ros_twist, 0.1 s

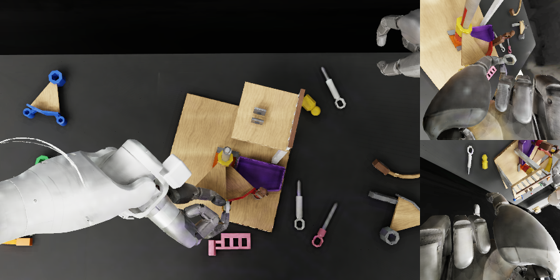R 583 -268 250, 2 26 -97, -100 6 0, 30, tips -50 -75 196, -46 -112 196, -26 -77 96, -8 -80 90, 10 -86 79. L 312 7 132, 29 -85 -44, -95 -31 -2, 9, tips -43 87 189, -42 103 190, -25 79 99, -6 81 93, 14 87 84. Camera 260 33 1030, 20 0 -98, 2 -100 0

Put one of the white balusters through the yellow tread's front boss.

right_twist: {linear: {x: 0.000, y: 0.000, z: 0.000}, angular: {x: 0.00, y: 0.00, z: 0.00}}
right_gripper: {position: 0.031}
right_thumb: {thumb_x: 0.000, thumb_y: 0.000, thumb_z: 0.000}
right_index: {index_x: 0.000, index_y: 0.000, index_z: 0.000}
right_middle: {middle_x: 0.000, middle_y: 0.000, middle_z: 0.000}
right_ring: {ring_x: 0.000, ring_y: 0.000, ring_z: 0.000}
right_little: {little_x: 0.000, little_y: 0.000, little_z: 0.000}
left_twist: {linear: {x: 0.001, y: 0.000, z: -0.018}, angular: {x: 0.00, y: 0.00, z: 0.00}}
left_gripper: {position: 0.000}
left_thumb: {thumb_x: 0.000, thumb_y: 0.000, thumb_z: 0.000}
left_index: {index_x: 0.000, index_y: 0.000, index_z: 0.000}
left_middle: {middle_x: 0.000, middle_y: 0.000, middle_z: 0.000}
left_ring: {ring_x: 0.000, ring_y: 0.000, ring_z: 0.000}
left_little: {little_x: 0.000, little_y: 0.000, little_z: 0.000}
